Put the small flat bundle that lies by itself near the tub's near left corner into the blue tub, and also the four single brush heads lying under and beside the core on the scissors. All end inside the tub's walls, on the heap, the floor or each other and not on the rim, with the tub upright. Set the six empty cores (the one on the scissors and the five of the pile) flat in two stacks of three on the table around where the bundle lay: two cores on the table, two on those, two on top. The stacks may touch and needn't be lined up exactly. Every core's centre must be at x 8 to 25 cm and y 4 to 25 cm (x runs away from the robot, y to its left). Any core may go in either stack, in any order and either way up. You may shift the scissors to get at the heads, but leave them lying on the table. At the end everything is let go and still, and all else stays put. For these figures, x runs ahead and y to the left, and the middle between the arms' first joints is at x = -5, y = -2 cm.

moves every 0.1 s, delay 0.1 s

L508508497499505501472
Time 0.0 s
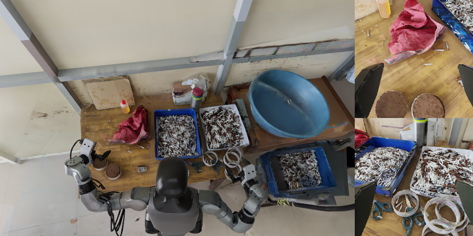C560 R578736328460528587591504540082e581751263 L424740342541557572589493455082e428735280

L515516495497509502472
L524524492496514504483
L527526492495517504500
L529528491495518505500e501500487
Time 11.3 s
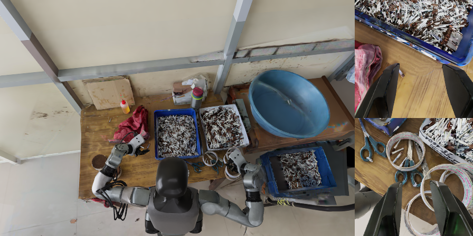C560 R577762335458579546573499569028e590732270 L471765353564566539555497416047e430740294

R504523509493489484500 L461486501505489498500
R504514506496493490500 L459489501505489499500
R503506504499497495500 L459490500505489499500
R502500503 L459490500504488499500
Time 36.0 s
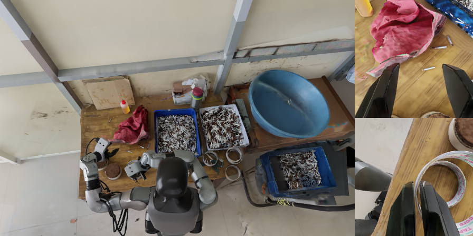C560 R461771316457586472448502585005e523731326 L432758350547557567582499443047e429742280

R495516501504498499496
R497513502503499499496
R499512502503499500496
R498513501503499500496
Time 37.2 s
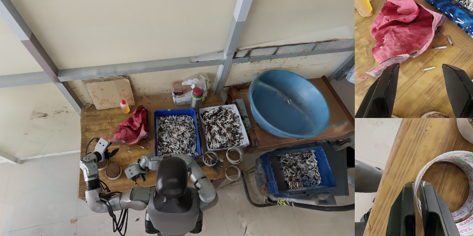C560 R459783316459587472448502585005e521737324 L432758350547557567582499443047e429742280

R499501500503498500496
R498501499503498500496
R498500500503499500496
R499500500
hold
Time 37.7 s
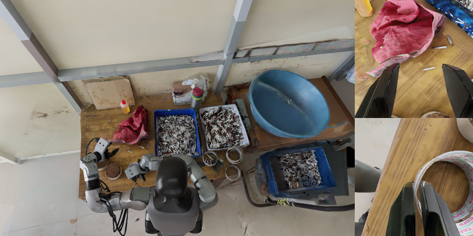C560 R459783316459587473448501585005e521737324 L432758350547557567582499443047e429742280

hold
hold
hold
hold
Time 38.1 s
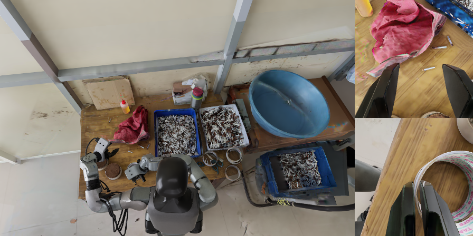C560 R459783316459587474447500585005e521737324 L432758350547557567582499443047e429742280

R500500500500500500522
R500500499500500500522
R500500500500500500517
hold
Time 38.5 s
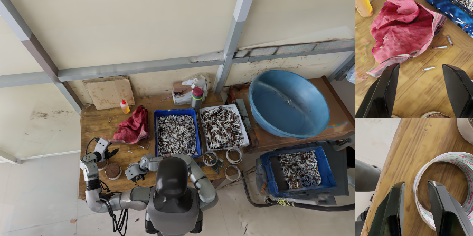C560 R459783316459587474447500585024e521737324 L432758350547557567582499443047e429742280

hold
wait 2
R500485500498504502500
R501470501497508504500
R513466504496511507500
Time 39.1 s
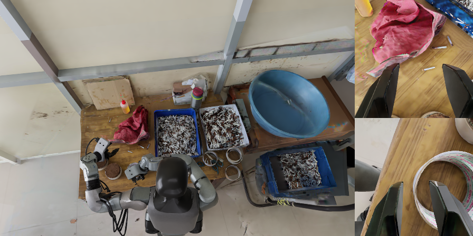C560 R459781317458587475449499586026e522737324 L432758350547557567582499443047e429742280

R524472508495512507500
R533481511496512507500
R534485510497511507500
R536489511497510507500
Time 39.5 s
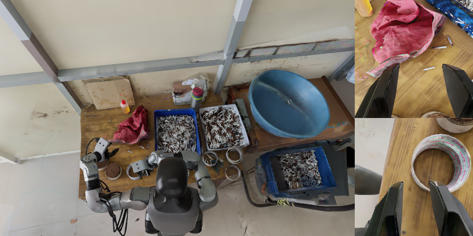C560 R468773321448583479463500593026e532738328 L432758350547557567582499443047e429742280

R536491511498510508500
R536492511498510508500
R536493511498510508500
R535493512499510508500
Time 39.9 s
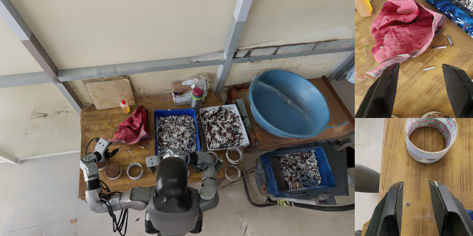C560 R481771326439577484476501597026e547744328 L432758350547557567582499443047e429742280

R535494512499510508500
R534493512500509509500e545501482
R535493512500509508500e545499479
R534493511500509508500
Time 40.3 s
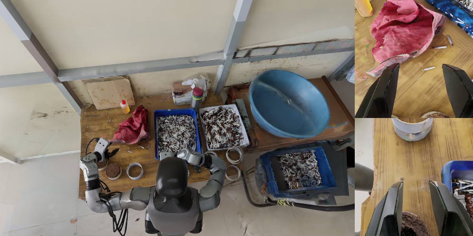C560 R495771332432572493490501600026e563746323 L432758350547557567582499443047e429742280

R533493511501509508500
R534493512502509507500
R535493512502510506500
R536493512502510504500
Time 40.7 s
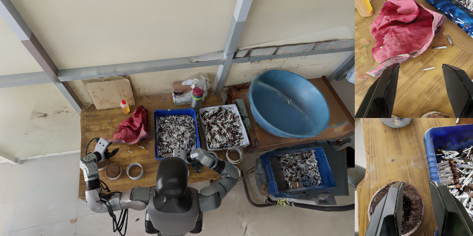C560 R508770336426567501503502600026e576746313 L432758350547557567582499443047e429742280

R537494513503510503500
R538494512503510502500
R539495513503512501500
R540495512503512500500
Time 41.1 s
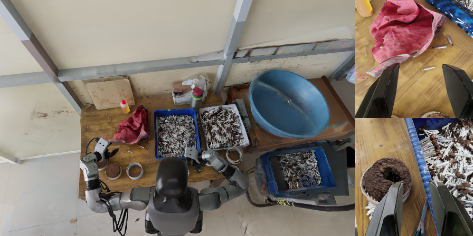C560 R521770340425566511516501599026e585743302 L432758350547557567582499443047e429742280

R540496511502512499500
R541496510502512497500
R541496509502512495500
R542497507501512494500
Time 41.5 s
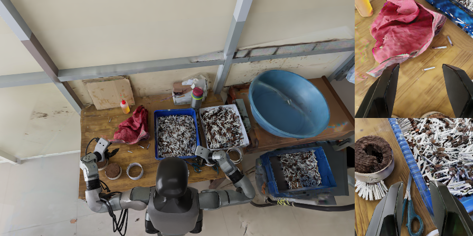C560 R535770343430568523530499595026e589740293 L432758350547557567582499443047e429742280

R542497506500511493500
R543498506500512492500
R543498505500512491500e502492486
R544499505500512491500e502493488
